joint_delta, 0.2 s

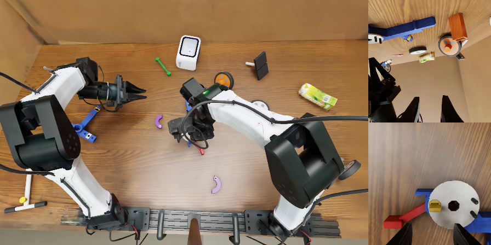R joints 37 112 78 -53 -14 -66, 275 10 73, -7 23 -97, 96 26 -1, 37. L joints 13 117 84 -60 60 -74, 396 190 147, 17 -86 -48, 98 8 20, 17. Camera 42 6 748, 38 5 -92, 2 -100 -5

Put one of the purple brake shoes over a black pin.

R498491497500498503501 L500500500500500500499
